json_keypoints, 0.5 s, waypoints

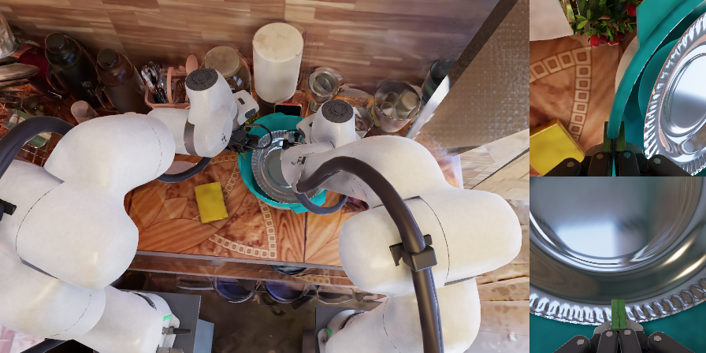R 447 -161 77, 0 0 -100, 100 -6 0, 0. L 459 59 139, -1 -19 -98, -6 -98 19, 6. Camera -15 -36 1150, 37 2 -93, 8 -100 1
{"right": {"points": [446.4, -161.3, 196.9, 436.8, -160.8, 76.9, 456.8, -161.9, 76.9]}, "left": {"points": [460.0, 81.9, 256.7, 458.5, 46.0, 141.5, 460.0, 71.2, 136.5]}}

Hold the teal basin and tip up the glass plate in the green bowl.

{"right": {"points": [437.9, -156.8, 180.0, 428.0, -158.8, 60.0, 448.0, -159.3, 60.0]}, "left": {"points": [460.2, 81.9, 256.7, 458.8, 48.8, 140.9, 460.0, 68.4, 137.0]}}
